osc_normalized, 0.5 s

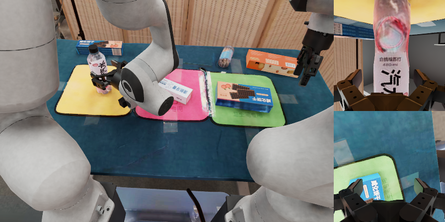R 409 -392 179, -29 5 -95, -93 21 30, 85. L 445 288 124, 61 78 -15, -79 62 0, 85. Camera -172 6 664, 63 4 -77, 9 -100 2

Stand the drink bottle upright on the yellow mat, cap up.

[0.000, 0.000, 0.000, 0.000, 0.000, 0.000, -1.00, -0.198, -0.244, 0.146, 0.000, 0.000, 0.000, -1.00]
